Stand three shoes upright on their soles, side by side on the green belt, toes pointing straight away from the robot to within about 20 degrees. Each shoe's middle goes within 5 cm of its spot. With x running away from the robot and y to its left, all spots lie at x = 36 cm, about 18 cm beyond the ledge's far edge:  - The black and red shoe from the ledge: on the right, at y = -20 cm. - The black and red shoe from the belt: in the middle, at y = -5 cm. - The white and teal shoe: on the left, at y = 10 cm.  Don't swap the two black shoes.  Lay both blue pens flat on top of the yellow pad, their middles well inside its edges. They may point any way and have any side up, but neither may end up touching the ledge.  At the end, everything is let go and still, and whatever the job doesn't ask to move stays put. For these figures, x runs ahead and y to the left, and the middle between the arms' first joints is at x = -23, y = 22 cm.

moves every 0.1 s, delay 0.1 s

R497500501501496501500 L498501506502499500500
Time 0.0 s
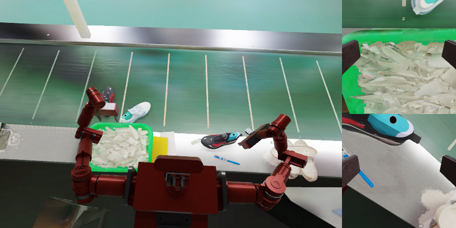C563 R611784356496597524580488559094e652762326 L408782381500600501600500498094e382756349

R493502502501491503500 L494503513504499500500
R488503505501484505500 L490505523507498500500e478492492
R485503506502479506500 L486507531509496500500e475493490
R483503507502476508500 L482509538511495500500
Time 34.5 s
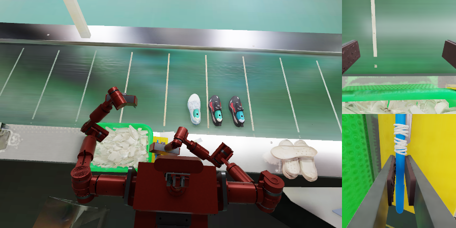C563 R479819341461592508592540495009e567779322 L432782407502596528600499497094e392752355

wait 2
R500500499500501500519
R500500500500501500519
R500500500500500500509
hold
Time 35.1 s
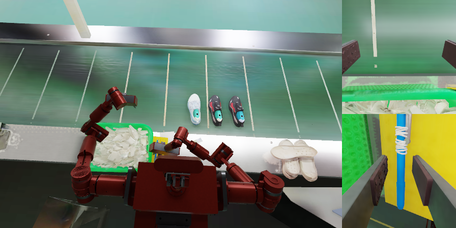C563 R479819342460591508591540494028e567779322 L432782407502596528600499497094e392752355

hold
hold
R503492500
R507484499
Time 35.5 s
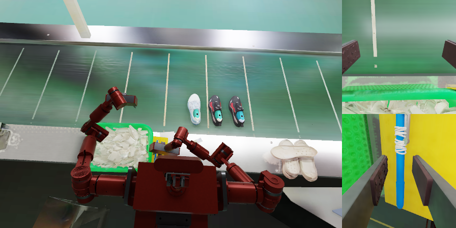C563 R479818342461592508592540494028e567779323 L432782407502596528600499497094e392752355

R519474497502492498500
R531466495503485496500
R535476495505479495500
R534490495507473494500
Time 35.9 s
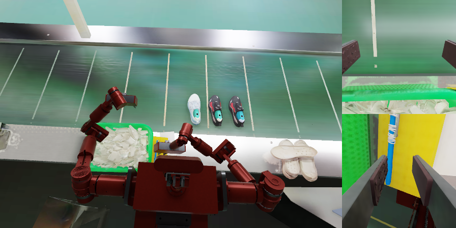C563 R489807339464593505593536511028e570775328 L432782407502596528600499497094e392752355

R534496495508472495500
R532498496509472496500
R532500496509472497500
R532500496509472498500
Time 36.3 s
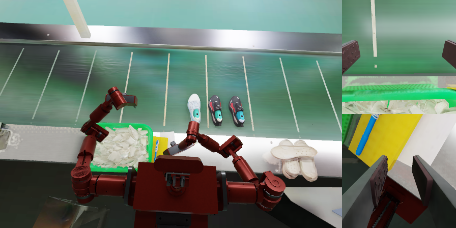C563 R503805337469595502581525554028e579773335 L432782407502596528600499497094e392752355

R532500495510472499500
R531499495510472500500e524508500
R532499496509472501500e526512496
R531500495509472502500
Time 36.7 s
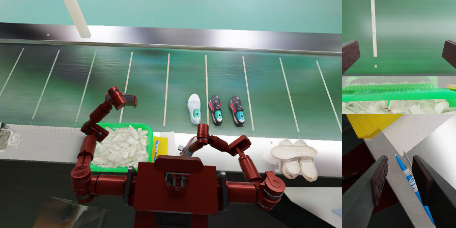C563 R517805334470595504548512587028e591774337 L432782407502596528600499497094e392752355

R530500495508473504500
R529499496507474504500
R522500498506481503500e524511489
R515500498504488503500e513514486
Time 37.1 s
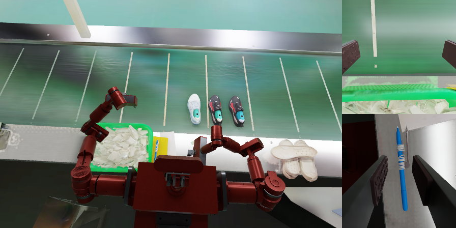C563 R530805332464593502510501600028e606776336 L432782407502596528600499497094e392752355

R507501497501494502500
hold
hold
hold
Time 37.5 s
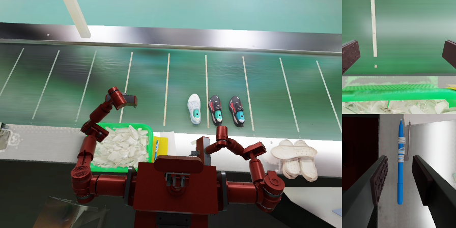C563 R533805332462593502501499600028e609779333 L432782407502596528600499497094e392752355

hold
R500504500500500496500
R502509501500500493500
R504518501500500487500
R506526501500501481500e467501499
R505528500500500483500e471506493
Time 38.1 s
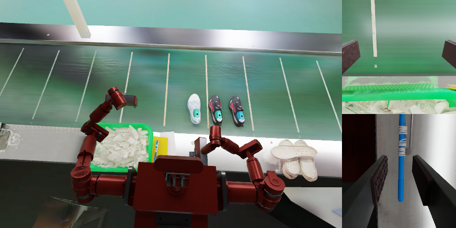C563 R534811332477597501502499600028e604778335 L432782407502596528600499497094e392752355

R503529499500500486500
R501523499500500492500
R501517500500500497500
R501512500e499510489
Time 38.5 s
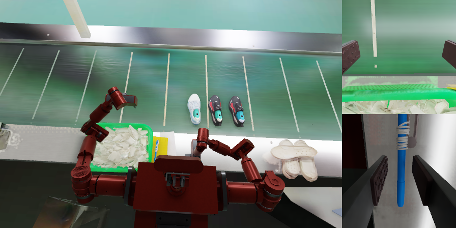C563 R535821332494600501502500600028e596780333 L432782407502596528600499497094e392752355

R500508500e498510489
R500504499
hold
hold
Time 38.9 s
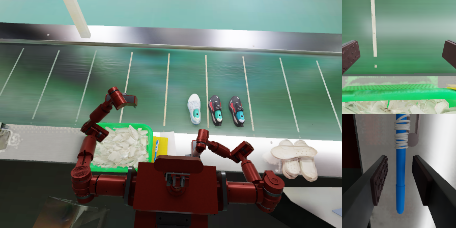C563 R536825332495600500502500600028e596783330 L432782407502596528600499497094e392752355

hold
R500500500500500500473
R500500500500500500473
R500500500500500500489
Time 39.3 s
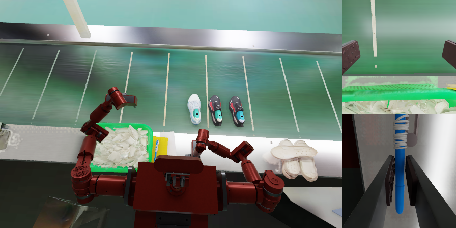C563 R536825332495600501502499600010e596783330 L432782407502596528600499497094e392752355

R500500500500500500492
R500500500500500500492
R500500500500500500492
R500493500
R500485500
R500483499
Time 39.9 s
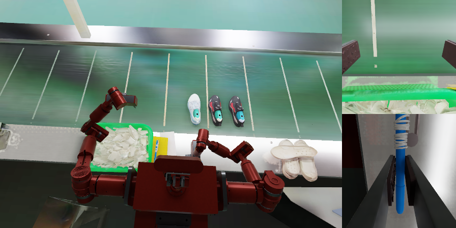C563 R536823331495600500502500600009e595782330 L432782407502596528600499497094e392752355

R499483501
R499490501
R500497500
hold
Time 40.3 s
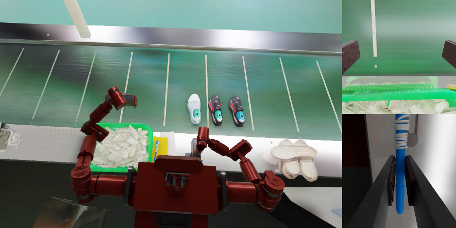C563 R535818332495600500502500600009e593780332 L432782407502596528600499497094e392752355

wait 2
R497498501500504500492
R495496502499508500492
R490493503497515500492
R485490504496521501492
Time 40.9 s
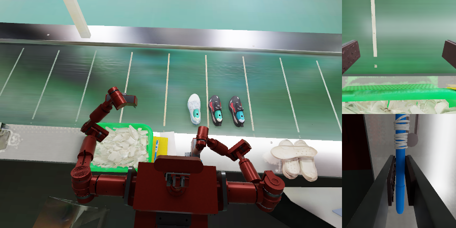C563 R534816332495600499512502599010e590780332 L432782407502596528600499497094e392752355

R481489505496525502492
R480490506496528501492
R480492506496528502492
R480493506496528503492
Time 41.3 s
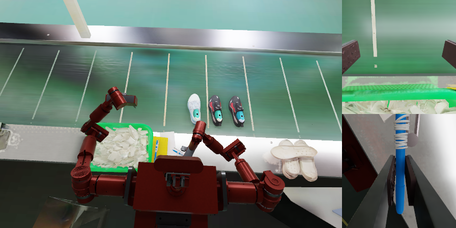C563 R526812335491600496550508586010e582779331 L432782407502596528600499497094e392752355

R480495506496528503492
R479496506496528504492
R479497506497528504492e493500497
R479498506497528504492e494499497
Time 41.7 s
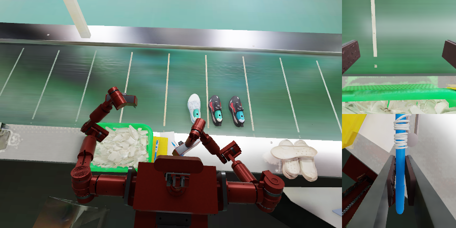C563 R517809338484599496582516555009e576779327 L432782407502596528600499497094e392752355

R477499505498527505492
R475499506499528505492
R466502504499527505492
R458504503499525506492e482498490
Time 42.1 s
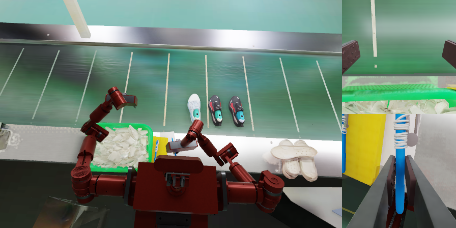C563 R506809342476597503596524515009e571779324 L432782407502596528600499497094e392752355

R460509500499516504492e489494500
R464515497500507502492
R476516498501503501492
R488515500
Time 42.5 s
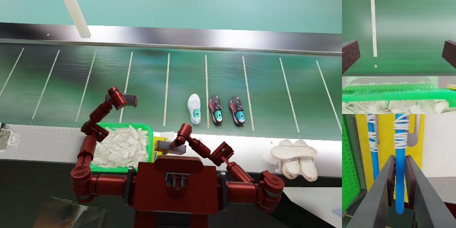C563 R490814341471596507595529494009e567777324 L432782407502596528600499497094e392752355

R493512500
R496508500
R498504500
hold
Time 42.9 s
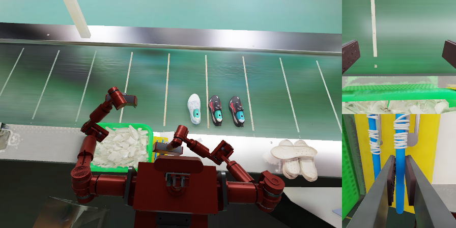C563 R487818342471596508595529494009e567776325 L432782407502596528600499497094e392752355

hold
hold
R500500500500500501519
R500500500500500501519
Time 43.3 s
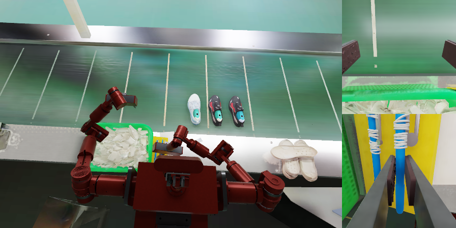C563 R487818342471595508595529494014e567776325 L432782407502596528600499497094e392752355

R500500500500500500509
hold
hold
hold
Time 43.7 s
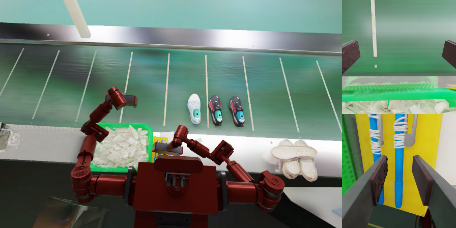C563 R487818342471595508595530494028e567776326 L432782407502596528600499497094e392752355

R503492500
R505484499
R517471499
R528461500502500500500
R540470502505500501500
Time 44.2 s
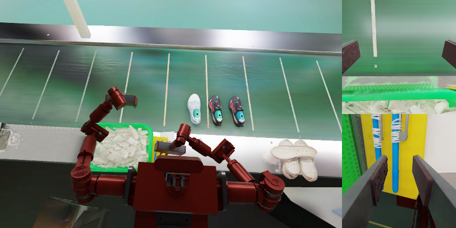C563 R492809340471595508595530495028e569775328 L432782407502596528600499497094e392752355

R549482503506499501500
R538491504504500501500
R523496503503500501500
R511499501
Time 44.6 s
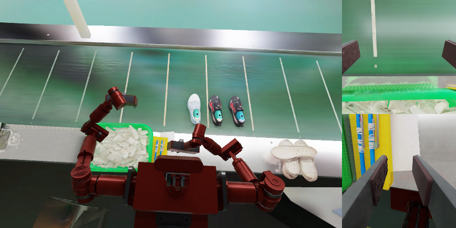C563 R509801342470594515595531497028e578776331 L432782407502596528600499497094e392752355

R503500501
hold
hold
hold
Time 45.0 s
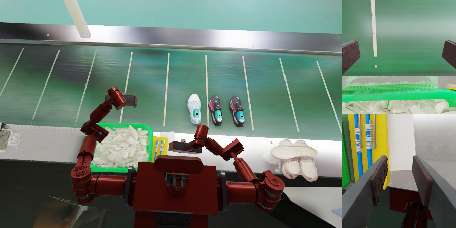C563 R510801342469594516595531498028e580777331 L432782407502596528600499497094e392752355

hold
hold
hold
hold
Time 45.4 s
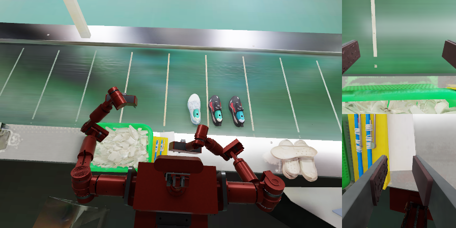C563 R510801342469594516595531498028e580777331 L432782407502596528600499497094e392752355

hold
hold
hold
hold
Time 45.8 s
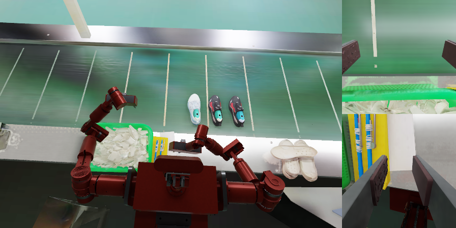C563 R510801342469594516595531498028e580777331 L432782407502596528600499497094e392752355

hold
hold
hold
hold
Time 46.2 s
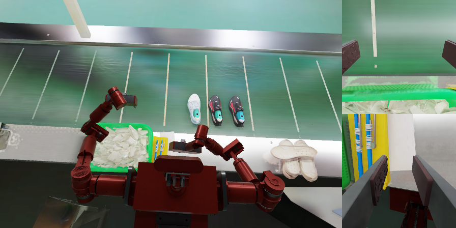C563 R510801342469594516595531498028e580777331 L432782407502596528600499497094e392752355

done
